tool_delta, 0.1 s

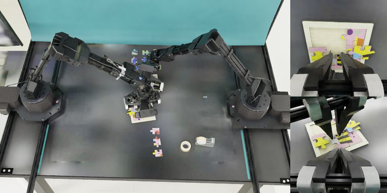R -6 1239 815, -24 41 -88, -97 -1 26, 0. L -8 1240 764, -1 100 1, -98 0 -21, 13. Camera 1254, 0 83 56, 100 0 0

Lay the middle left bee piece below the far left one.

R491498500500498502500 L499500501500500501487
